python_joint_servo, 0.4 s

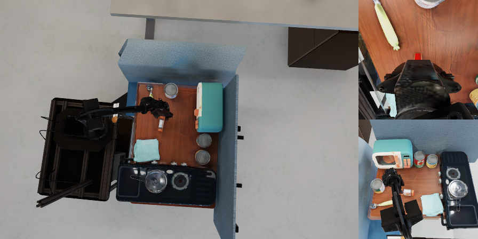R joints 21 12 18 -8 61 -63, 298 91 71, -1 -16 -99, 100 -5 0, 36. Camera 388 -19 1152, -1 10 -100, 99 11 0
arm.servo_j([0.361, 0.215, 0.323, -0.145, 1.064, -1.099])
arm.gripper.move(0.036)

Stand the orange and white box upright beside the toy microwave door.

arm.servo_j([0.353, 0.225, 0.334, -0.149, 1.049, -1.104])
